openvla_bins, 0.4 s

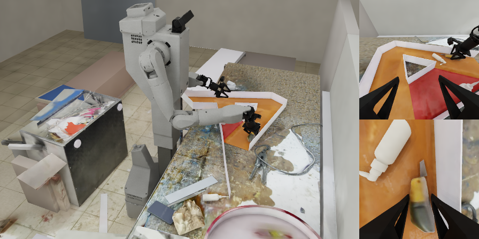R 501 98 2160, 31 68 66, 75 25 -61, 47. L 357 -189 2337, 89 46 -6, -33 53 -78, 89. Base. Head 0 54. Camera 1322, 0 -83 -56

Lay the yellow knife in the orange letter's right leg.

128 129 128 128 128 128 22 128 128 128 128 128 128 252 128 128 128 128 128
